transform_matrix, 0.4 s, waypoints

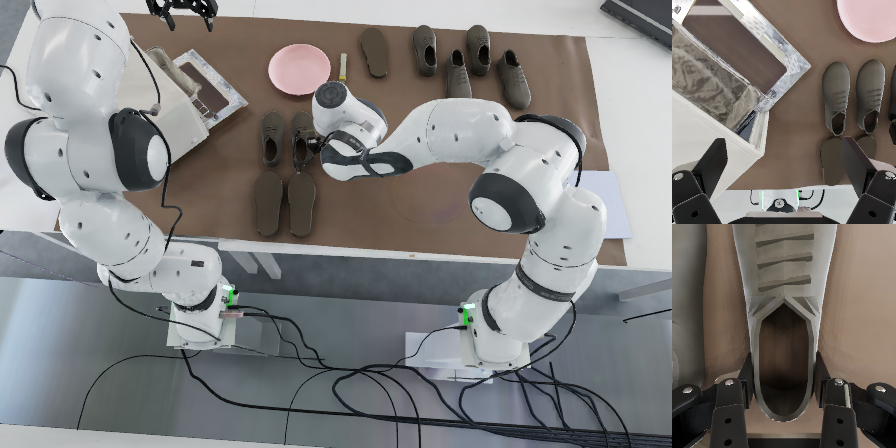R 416 70 22, 14 2 -99, 8 -100 -1, 44. L 555 409 332, -8 -3 -100, 0 -100 3, 88. Camera -180 20 1085, 33 2 -94, 6 -100 0
right matrix: 0.988 0.076 0.137 0.416 0.075 -0.997 0.017 0.070 0.138 -0.007 -0.990 0.022; gripper: 0.044
left matrix: 0.997 -0.004 -0.075 0.555 -0.007 -0.999 -0.033 0.409 -0.075 0.034 -0.997 0.332; gripper: 0.088

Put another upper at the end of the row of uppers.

right matrix: 0.988 0.077 0.136 0.416 0.076 -0.997 0.014 0.070 0.137 -0.004 -0.991 0.021; gripper: 0.012
